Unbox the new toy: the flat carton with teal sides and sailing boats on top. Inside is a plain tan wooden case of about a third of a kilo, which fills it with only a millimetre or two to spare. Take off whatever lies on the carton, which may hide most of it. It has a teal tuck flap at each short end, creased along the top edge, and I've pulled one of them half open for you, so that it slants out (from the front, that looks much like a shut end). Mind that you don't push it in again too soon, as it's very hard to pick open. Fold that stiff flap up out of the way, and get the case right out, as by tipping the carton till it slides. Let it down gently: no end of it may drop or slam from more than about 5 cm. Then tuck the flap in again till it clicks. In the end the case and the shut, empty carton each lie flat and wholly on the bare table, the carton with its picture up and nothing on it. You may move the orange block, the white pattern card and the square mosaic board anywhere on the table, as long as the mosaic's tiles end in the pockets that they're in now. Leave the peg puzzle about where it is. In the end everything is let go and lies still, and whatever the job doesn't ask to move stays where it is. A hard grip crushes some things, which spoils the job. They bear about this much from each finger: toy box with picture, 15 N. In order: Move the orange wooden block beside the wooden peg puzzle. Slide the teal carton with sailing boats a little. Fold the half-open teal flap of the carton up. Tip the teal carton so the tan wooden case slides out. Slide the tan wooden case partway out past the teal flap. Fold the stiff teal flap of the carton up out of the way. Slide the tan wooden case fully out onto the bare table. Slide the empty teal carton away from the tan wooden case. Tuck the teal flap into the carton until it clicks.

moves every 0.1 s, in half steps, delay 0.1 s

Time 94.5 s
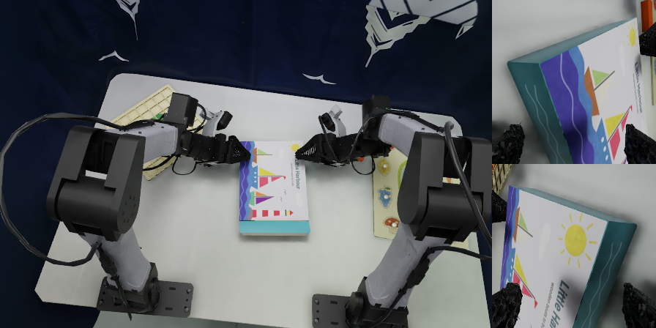C565 R539686339422562510563574523070 L501687339578562507561426473070

R499494504
R498494502
R498494502
R500494502
R500496502
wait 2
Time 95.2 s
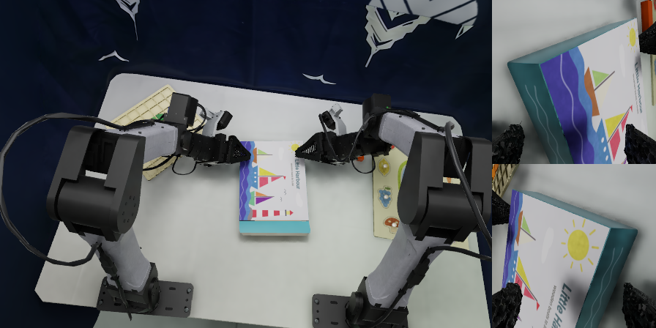C565 R539685340422562511562575524070 L501687339578562507561426473070

R499500496
R499500496
R499502496
R499502496
R499500496
hold
R494500497 L508498501
R486500498 L516498500
R477500497 L522496499
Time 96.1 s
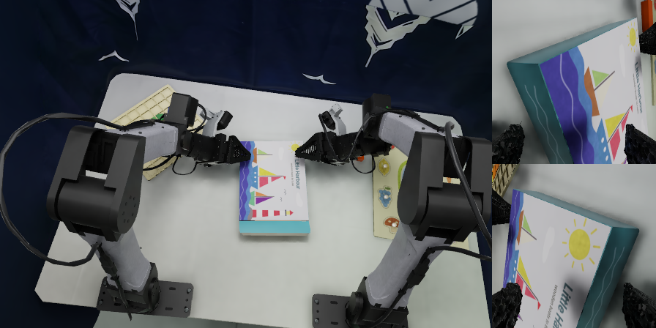C565 R538685340422562510562575524070 L501687339578562507561426472070

R474498499500502502500 L524496501500500498500
R471492498501502506500 L526488501501502494500
R469484498504500512500 L530480498502506488500
R463472495504498518500 L534468496506510481500
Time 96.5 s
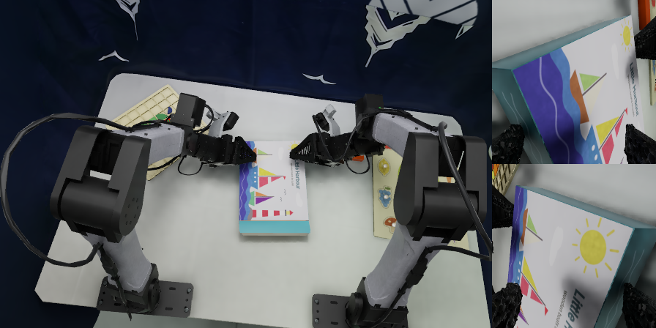C565 R535685339421561508562576521070 L504686339578562506561425472070

R452462490505494524500 L543456490507516477500
R448450489508492527500 L547442488508518473500
R446438487508492529500 L551430487510520470500
R445426483512494529500 L552418483514522470500
R446414477516496528500 L552406479518524467500
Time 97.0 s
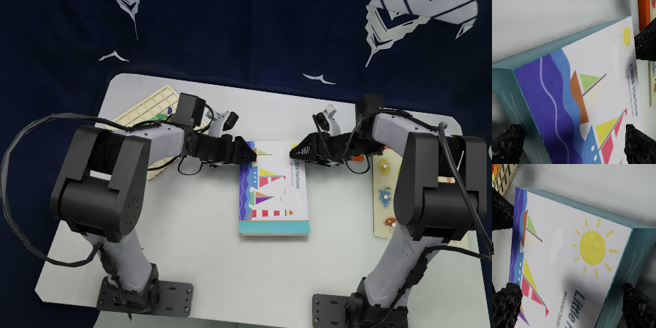C565 R535685339421561508562576521070 L504686339578562506561425473070

R447402467522502525500 L553394471524530467500
R448398460527506523500 L554388463530536466500
R449414468523502523500 L554400463528536466500
R449434483517496522500 L552414467524534467500
